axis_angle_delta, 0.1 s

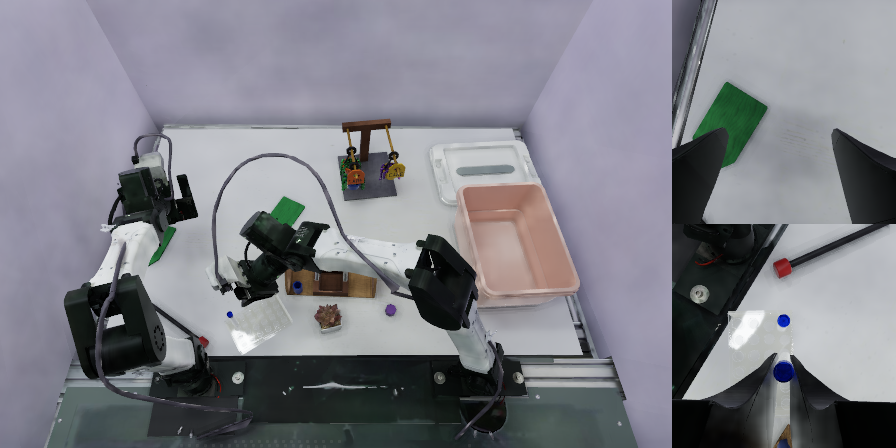R 139 201 122, -36 71 -61, 87 50 7, 11. L 367 406 123, 74 21 -64, 27 -96 0, 92. Camera -174 6 948, 52 0 -86, 0 -100 0

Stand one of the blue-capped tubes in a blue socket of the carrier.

right position: 1.8 -3.4 5.1; rotation: -0.06 0.10 -0.99 9.2; gripper: 0.0
left position: 0.0 0.0 0.0; rotation: -0.79 0.46 0.41 0.1
